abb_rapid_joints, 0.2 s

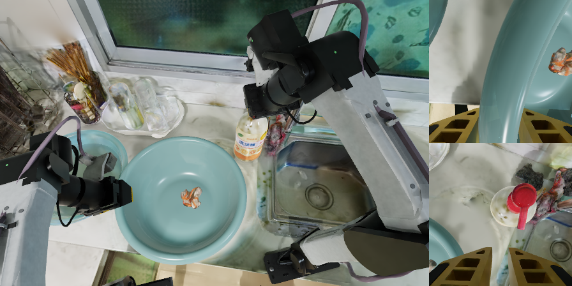R joints 18 86 108 -83 9 14, 312 -157 317, 50 0 -86, 2 -100 2, 11. L joints 9 73 67 -81 23 8, 212 197 177, 11 -38 -92, -2 -93 38, 25. Camera -12 18 713, 53 -11 -84, -21 -98 0
T_ROB_R: MoveAbsJ [17.7,85.5,107.5,-83.3,9.4,13.9], vmax, fine, tool0;
T_ROB_R: g_MoveTo 11.2;
T_ROB_L: MoveAbsJ [8.5,72.9,67.2,-81.4,23.2,8.5], vmax, fine, tool0;
T_ROB_L: g_MoveTo 25.3;

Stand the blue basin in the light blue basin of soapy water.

T_ROB_R: MoveAbsJ [12.6,88.4,111.7,-84.6,3.5,6.0], vmax, fine, tool0;
T_ROB_R: g_MoveTo 2.2;
T_ROB_L: MoveAbsJ [9.2,73.3,69.8,-83.8,25.8,9.0], vmax, fine, tool0;
T_ROB_L: g_MoveTo 0.0;
